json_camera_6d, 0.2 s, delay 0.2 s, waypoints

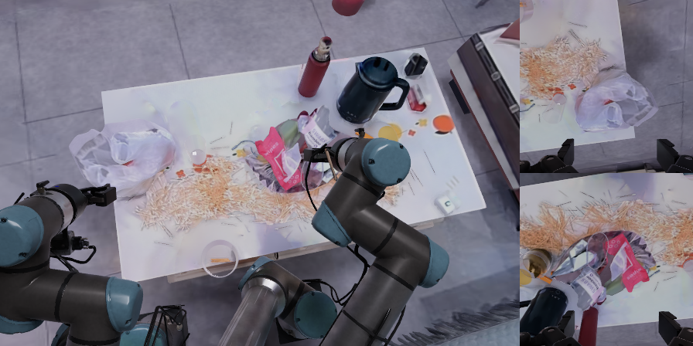R 169 -50 886, -11 -11 99, -99 4 -11, 88. L -381 34 808, -11 -19 98, -99 1 -11, 87. Camera 1236, 9 -32 -94
{"right": {"position": [0.169, -0.050, 0.886], "rotation": [0.027, 0.993, 0.113, -0.993, 0.039, -0.109], "gripper": 0.088}, "left": {"position": [-0.381, 0.034, 0.808], "rotation": [-0.014, 0.982, 0.187, -0.994, 0.006, -0.106], "gripper": 0.087}}

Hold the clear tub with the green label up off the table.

{"right": {"position": [0.279, -0.015, 0.956], "rotation": [-0.581, 0.805, -0.120, -0.814, -0.571, 0.106], "gripper": 0.065}, "left": {"position": [-0.279, 0.134, 0.884], "rotation": [-0.568, 0.767, 0.297, -0.769, -0.624, 0.139], "gripper": 0.058}}
